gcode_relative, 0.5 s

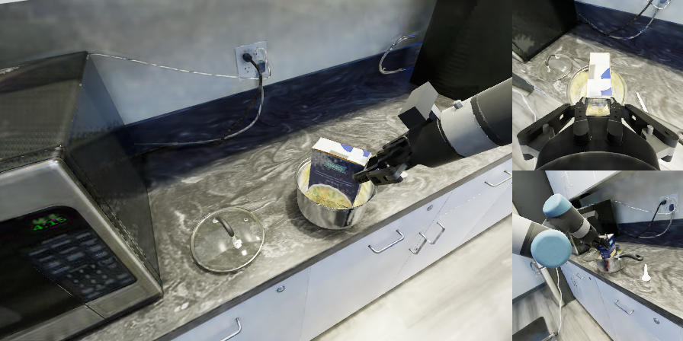R 573 128 149, 58 28 -76, 43 -90 0, 39. Camera 341 467 492, 68 -30 -67, -47 -88 -8

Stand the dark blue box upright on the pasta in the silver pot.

G91 G1 X0.1 Y0.0 Z-10.3 A0.0 B0.0 C0.0 S0.0
